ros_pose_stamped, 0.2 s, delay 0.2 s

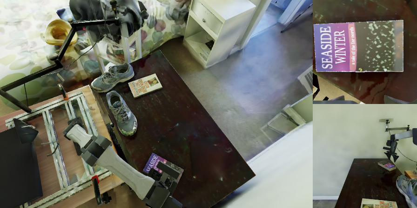R 235 -406 46, 23 21 -95, 56 -83 -4, 73. Camera 234 -416 932, 20 40 -90, 90 -44 0
pose: {position: {x: 0.2348, y: -0.4059, z: 0.0463}, orientation: {x: -0.945, y: -0.285, z: -0.144, w: 0.066}}
gripper: {position: 0.0729}

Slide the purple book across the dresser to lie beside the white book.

pose: {position: {x: 0.2507, y: -0.4029, z: 0.0238}, orientation: {x: -0.941, y: -0.299, z: -0.147, w: 0.060}}
gripper: {position: 0.0740}
